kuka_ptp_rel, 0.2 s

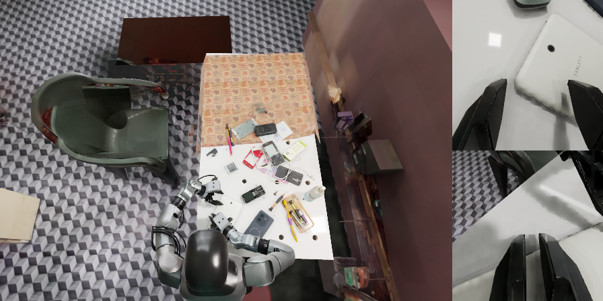R joints -29 -41 66 -27 45 13 -27, 206 20 17, 61 63 -48, 67 -74 -12, 10. L joints -70 28 -60 43 -36 18 -68, 287 -23 18, -22 -78 -59, -95 3 31, 52. Camera 70 -33 1122, 39 -1 -92, -1 -100 1

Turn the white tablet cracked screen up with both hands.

R: PTP_REL {A1 0.50, A2 -0.80, A3 0.75, A4 -0.36, A5 -0.29, A6 -0.75, A7 0.87}
R: GRIP(9.2)
L: PTP_REL {A1 0.00, A2 0.83, A3 0.27, A4 -1.01, A5 -0.29, A6 0.41, A7 1.24}
L: GRIP(52.2)
